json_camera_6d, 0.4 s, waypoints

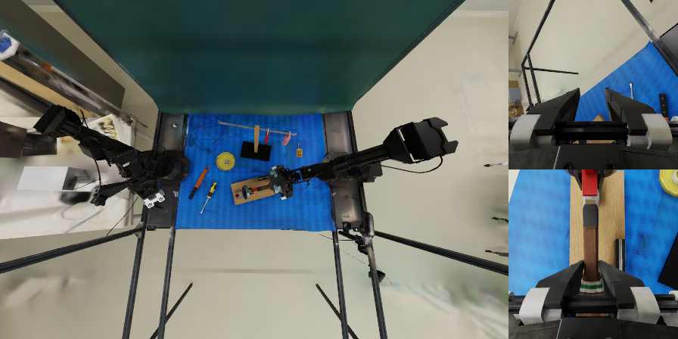R 86 81 706, -55 31 78, -26 -95 19, 19. L -325 136 507, 21 85 48, -65 -24 72, 30. Camera 802, 0 -20 -98
{"right": {"position": [0.086, 0.081, 0.706], "rotation": [-0.794, 0.104, -0.599, -0.264, -0.947, 0.185], "gripper": 0.019}, "left": {"position": [-0.325, 0.136, 0.507], "rotation": [-0.727, 0.467, -0.504, -0.653, -0.244, 0.717], "gripper": 0.030}}

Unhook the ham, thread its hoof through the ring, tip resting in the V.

{"right": {"position": [0.075, 0.083, 0.704], "rotation": [-0.789, 0.095, -0.607, -0.262, -0.945, 0.193], "gripper": 0.006}, "left": {"position": [-0.324, 0.135, 0.507], "rotation": [-0.726, 0.467, -0.505, -0.655, -0.244, 0.715], "gripper": 0.032}}
